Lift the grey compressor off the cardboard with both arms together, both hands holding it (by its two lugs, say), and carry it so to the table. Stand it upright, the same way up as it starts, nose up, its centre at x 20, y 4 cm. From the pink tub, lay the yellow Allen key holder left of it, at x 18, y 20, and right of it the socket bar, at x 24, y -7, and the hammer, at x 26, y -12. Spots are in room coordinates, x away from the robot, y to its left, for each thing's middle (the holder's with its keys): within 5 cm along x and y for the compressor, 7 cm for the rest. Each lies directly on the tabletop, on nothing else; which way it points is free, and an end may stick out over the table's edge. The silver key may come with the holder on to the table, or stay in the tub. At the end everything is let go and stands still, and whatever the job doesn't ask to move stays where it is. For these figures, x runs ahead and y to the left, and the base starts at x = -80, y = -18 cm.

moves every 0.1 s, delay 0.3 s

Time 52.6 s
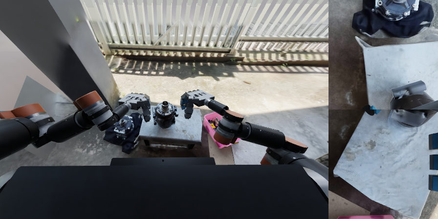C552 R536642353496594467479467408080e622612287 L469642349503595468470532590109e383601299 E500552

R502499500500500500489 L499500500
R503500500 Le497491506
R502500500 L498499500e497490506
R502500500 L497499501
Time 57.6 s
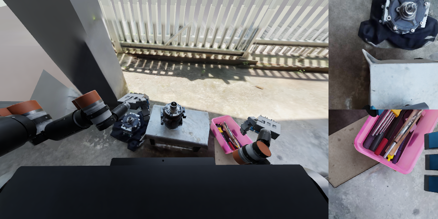C553 R634666330491598481403487480069e618638229 L467643345504595468467532589109e381600295 E500552

B503502524
B503502524
B502502523
B502502523
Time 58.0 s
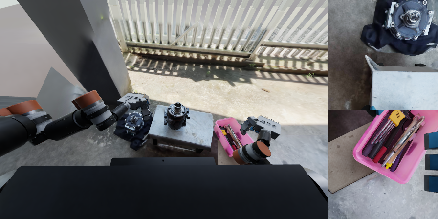C552 R636664334491598481403487479069e621635233 L469640348504595468467532589109e383597298 E500552

B503502523
B503502524
B503502524
B503502524
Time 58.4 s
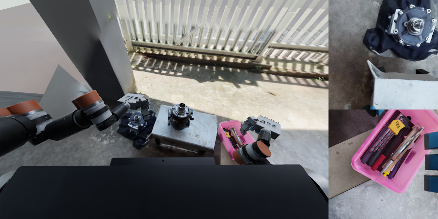C552 R636664334491598481403487479069e621635233 L469640348504595468467532589109e383597298 E500552

B503502524
B503502524
B503502523
B502502523
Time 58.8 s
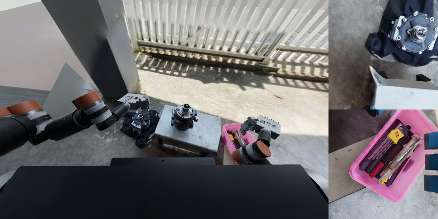C553 R635667326491598481403487480069e620639226 L468644341504595468468532589109e382601291 E500552

B502502524
B502502524
B503502524
B503502524
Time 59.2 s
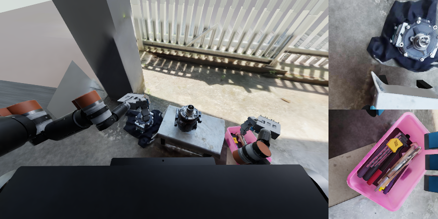C553 R635664332491598481403487480069e619636232 L468641348504595468468532589109e382598298 E500552

B503502524
B503501524
B502501523
B502501523
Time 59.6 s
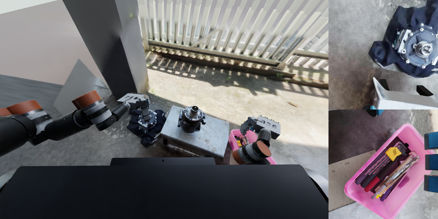C553 R635664332491598481403487480069e619636232 L468641348504595468468532589109e382598298 E500552

B503502523
B503502524
B503502524
B503502524
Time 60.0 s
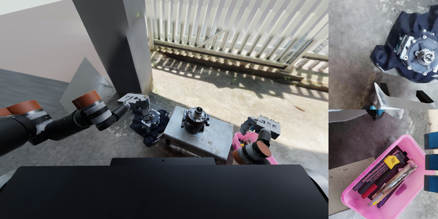C553 R637668329491598481403487480069e621640229 L470644346504595468468532589109e383602296 E500552

B502502524
B502502524
B502502524
B502502524
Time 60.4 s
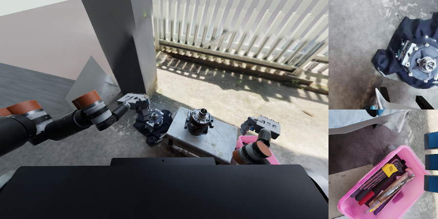C553 R632665334491598481403487481069e616637233 L465641350503595468468532589109e379599301 E500552

B502502523
B502502523
B502502523
B502501518
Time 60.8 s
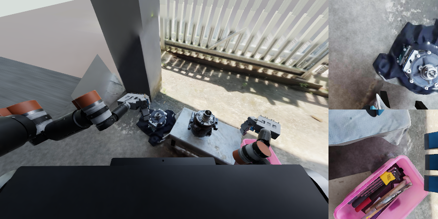C553 R632665334491598481403487481069e616637233 L465641350503595468468532589109e379599301 E500552

B502501512
B501501508
hold
hold
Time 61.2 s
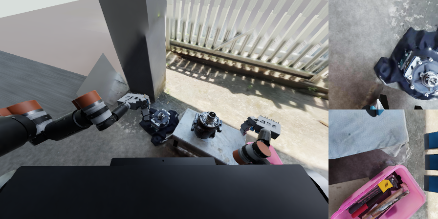C552 R636663333491598481403487480069e621635233 L469640349504595468467532589109e383597299 E500552

hold
hold
hold
hold
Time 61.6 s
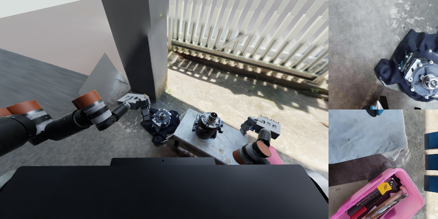C552 R637663333491598481403487480069e622635232 L470640349504595468468532589109e384597299 E500552

R515507496500503500500e506499496
R551521485499509500500e522497488
R588532470498515500500e538492479
R608529459499519499500e544487475
R603517458500518498500e540485478
R568505471500511499500e526489486
R527500488500504499500e510495494
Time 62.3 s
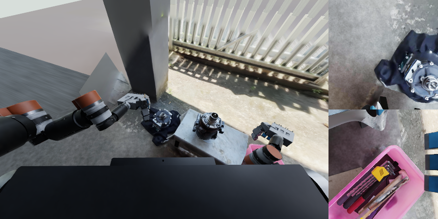C553 R668673322487598483401486499069e634632224 L474639349503595468469532590109e387597300 E500552

R504500498
hold
hold
hold
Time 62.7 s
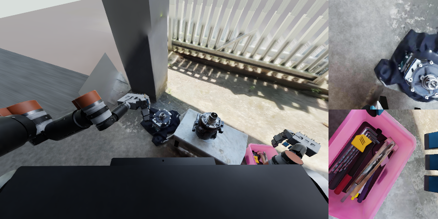C553 R691675312486598486402488512069e644628219 L474639349503595468469532590109e387597300 E500552

R501504497499501500500e499501500
R503514490499505499500e495503502
R505526483498510498500e490505503
R504535476497513497500e486506506
R502537471498513495500e483507505
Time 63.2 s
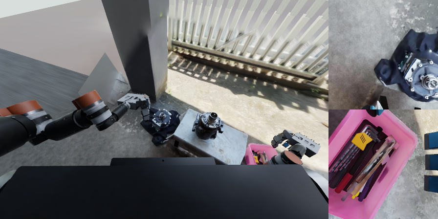C552 R688677314486598485402488513069e641629222 L470640349504595468468532589109e384597299 E500552

R499537468497512493500e480507505
R495534468497511491500e479507507
R491528472498508490500e480506507
R489522476499505491500e481505506
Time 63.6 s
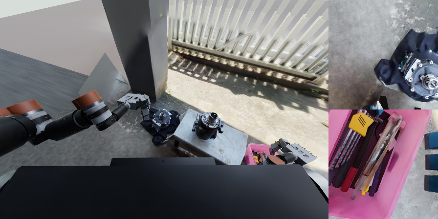C552 R690692303490598485405495532070e635632223 L470640349504595468468532589109e384597299 E500552

R488516482500502492500e484504505
R490511487499501494500e488503504
R493506493499500496500e493502503
R497502498e497501501
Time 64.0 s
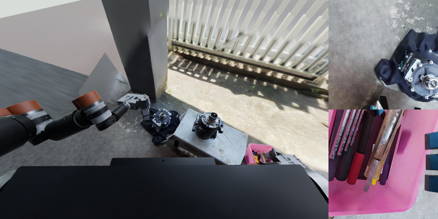C552 R687703291503599485410509543070e627634226 L470640349504595468468532589109e384597299 E500552

hold
hold
hold
hold
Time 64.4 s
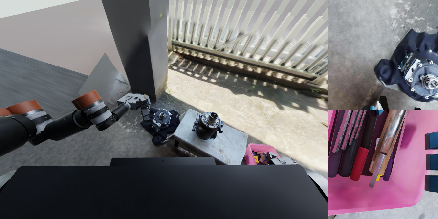C552 R684705288508598484411514543070e624635227 L470640349504595468468532589109e384597299 E500552

R502506501500500500495
R504512501500500500495
R505513501
R504511500
R503510500500500500489
R503510500500500500489
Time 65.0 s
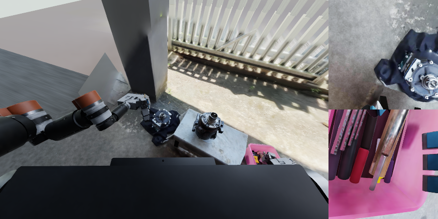C552 R685709289508598484411514543064e624635229 L470640349504595468468532589109e384597299 E500552

R503509500
R502508501
R502507501
R502507500
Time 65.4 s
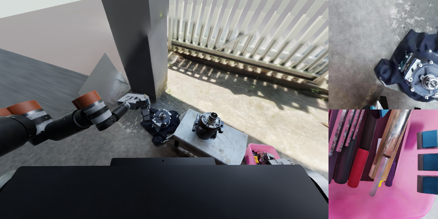C552 R687713289508598484411514543051e624635234 L470640349504595468468532589109e384597299 E500552

R501506500
R501503501
R500503500500500501496
R500505500
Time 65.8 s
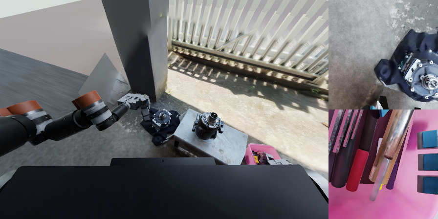C552 R688716289508598484411514543051e623636237 L470640349504595468468532589109e384597299 E500552

R500505500
R500504500
R500504500
R500503500
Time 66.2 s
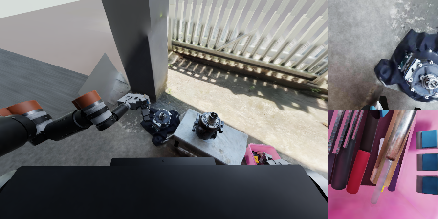C552 R688718289507599484411513543048e623636239 L470640349504595468468532589109e384597299 E500552

R500503500
R500503500
R500502500
R500502500
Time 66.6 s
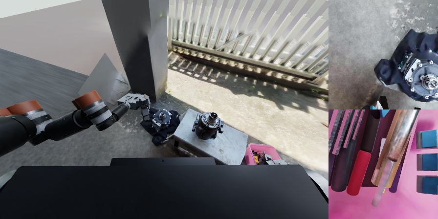C552 R688720289507599484411513543049e623636241 L470640349504595468468532589109e384597299 E500552

R500502500
R500502500
R500503500
R500503500
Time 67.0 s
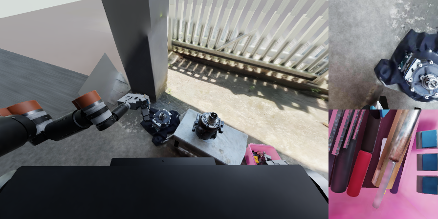C552 R688721289507599484411513543049e623635243 L470640349504595468468532589109e384597299 E500552

hold
R499502500
R500502500
R500502501
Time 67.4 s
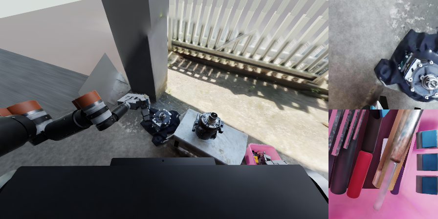C552 R688722289507599484411513543048e622635245 L470640349504595468468532589109e384597299 E500552

R500502500
R500502500
hold
hold
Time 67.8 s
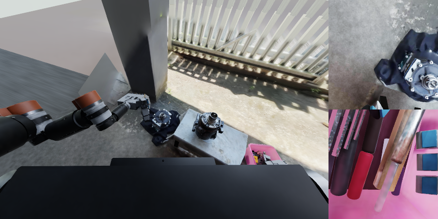C552 R688723289507599484411513543048e622635246 L470640349504595468468532589109e384597299 E500552

hold
hold
hold
R501501500
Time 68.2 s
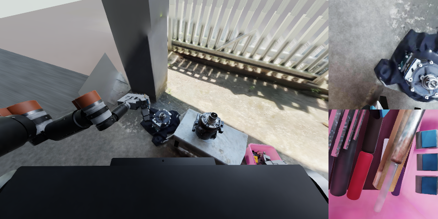C552 R688723289507598484411513543047e622635247 L470640349504595468468532589109e384597299 E500552

R502502501500500500495
R503502501500500500495
R502501501
R501501501500500500495
R502501501500500500495
R502501501
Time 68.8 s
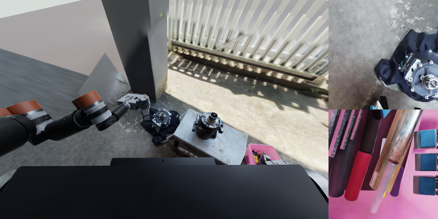C552 R689723289507598484411514543042e622635249 L470640349504595468468532589109e384597299 E500552

hold
R501501500500500500495
R502502500501500500495
R502502501
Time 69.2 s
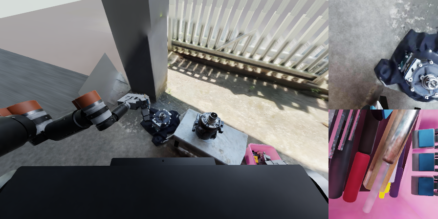C552 R690724289507598484411514543036e622634251 L470640349504595468468532589109e384597299 E500552

R501501501500500500496
R501501501
hold
R501501501499500500495
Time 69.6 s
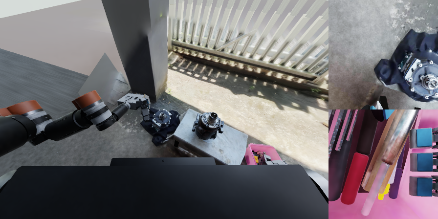C552 R690724289507599485411513543030e622634254 L470640349504595468468532589109e384597299 E500552

R501502501500500500495e502496514
R501502501
R501501501499500500495
R500502501500500500495
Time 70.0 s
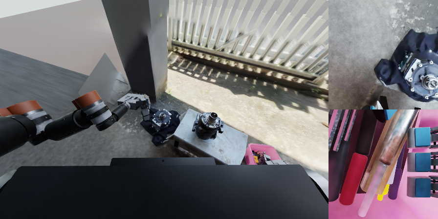C552 R691725290507599484411513543022e622633257 L470640349504595468468532589109e384597299 E500552

R500501501500500500492e505500503
R500501500500500500494e505500503
hold
Re505501500
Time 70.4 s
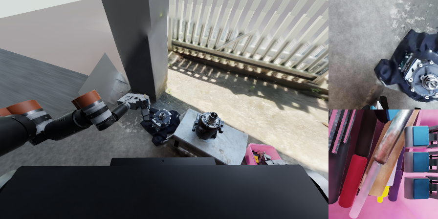C552 R691725290507599484411513543013e622632259 L470640349504595468468532589109e384597299 E500552

Re505501501
Re505501501
Re505501501
Re505501501
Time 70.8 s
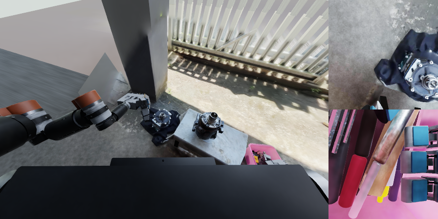C552 R691725290507599485411513543011e622632260 L470639349504595468468532589109e384597299 E500552

R500501500500500500491e505501501
R500501500500500500491e505501501
hold
hold
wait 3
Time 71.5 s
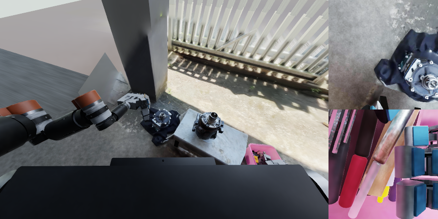C552 R691725290507599485411513543000e622632260 L470639349504595468468532589109e384597299 E500552

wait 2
R500498500
R500496500
R500491500
R500486500
R500490500
R500490500
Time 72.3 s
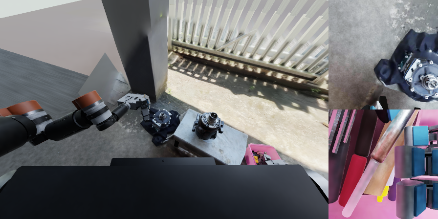C552 R691724290507599485411513543000e622632260 L470640349504595468468532589109e384597299 E500552

R500487500 L500503500
R500484500 L500502499
R500485500 L500503499
R500485500e509513438 L500504500
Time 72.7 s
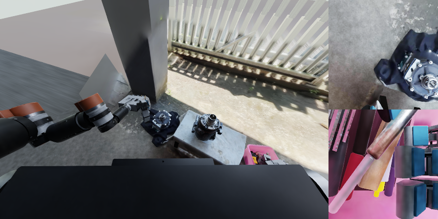C552 R690727287507599485411513544000e621635256 L469646347503595468468532590109e383601297 E500552

R500485500e512519429 L500504500e500507502
R506483493e510511452 L500507501
R502488496e508501478 L500504500
R500488501
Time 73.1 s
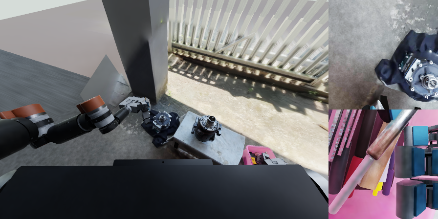C553 R687725290506598484410513542000e620636251 L467649347503595468468532589109e381603296 E500552

R500487500
R500490500
R500496500
hold
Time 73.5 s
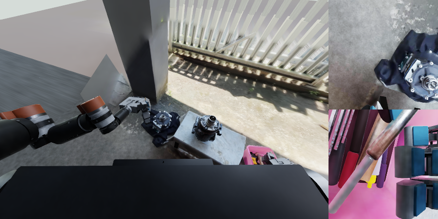C553 R688718288507599484411513543000e623637237 L467649348504595468468532589109e381603296 E500552

hold
hold
R500500500e500500500
R498497502e500500497
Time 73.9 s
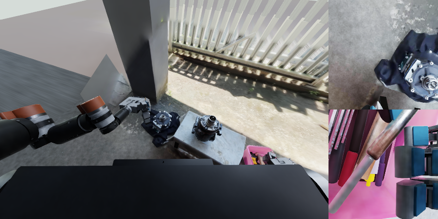C553 R688716289507599485411513543000e623637234 L467649348503595468468532589109e381603296 E500552

R494494506500498501500e501500492
R491492508500496502500e502499487
R489488509500495502500e502499485
R486485510500494502500e502498483
R484482511500494503500e503498481
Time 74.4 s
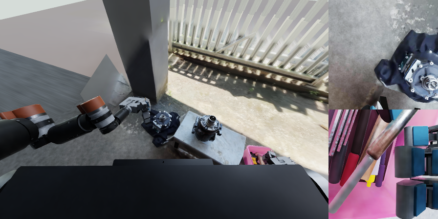C553 R686714290506599484410512541000e624637232 L467649348503595468468532589109e381603296 E500552

R482478511500493503500e503497480
R480475510501492503500e503496478
R479472508501492503500e503495478
R479470506501492502500e503494478
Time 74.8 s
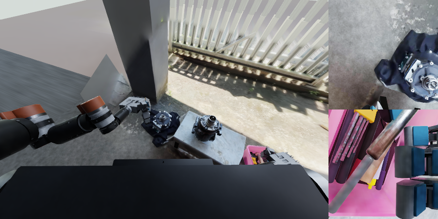C553 R680706295504599484406509532000e625636224 L467649348503595468468532589109e381603296 E500552

R479469504501492502500e503494479
R479468503500492503500e503493480
R481469501501493503500e503493482
R484471500501494502500e502494484
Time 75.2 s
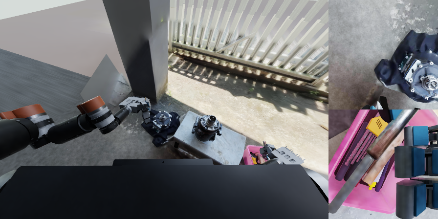C553 R671693298502599485402505520000e626633215 L467649348503595468468532589109e381603296 E500552

R487475499500495501500e502495487
R489479498501496501500e502495489
R492485498501497501500e501496491
R496492499e501498495
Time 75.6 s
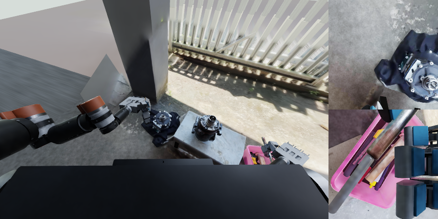C553 R663679299501599486401502510000e627630207 L467649348503595468468532589109e381603296 E500552

R498498500e501500498
hold
hold
hold
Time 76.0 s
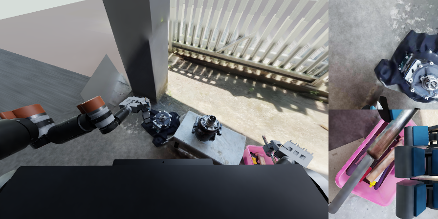C553 R660674298500599487400501507000e628629205 L467649348503595468468532589109e381603296 E500552

hold
R470509513499493503500e493504505
R400521540499478508500e474512518
R350519553501468510500e459515527
R376506539502474508500e466511522
R448500515501489504500e486504509
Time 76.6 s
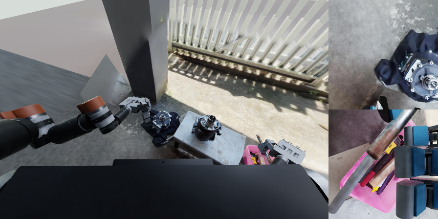C553 R647677303498599485400498497000e625630207 L467649348503595468468532589109e381603296 E500552

R492500502
hold
hold
hold
